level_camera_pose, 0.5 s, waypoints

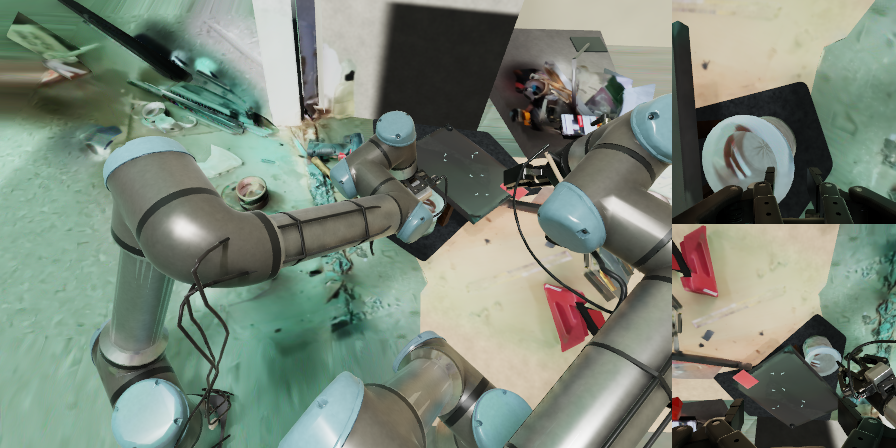R 375 562 482, 1 88 48, -100 -1 3, 88. L 199 835 647, 23 96 14, -83 26 -49, 34. Camera 966, 2 82 57, 100 -2 0
R594641371501588548400499503088 L550709412523596514417526451034

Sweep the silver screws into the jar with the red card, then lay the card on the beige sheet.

L516691394533593519420538453035
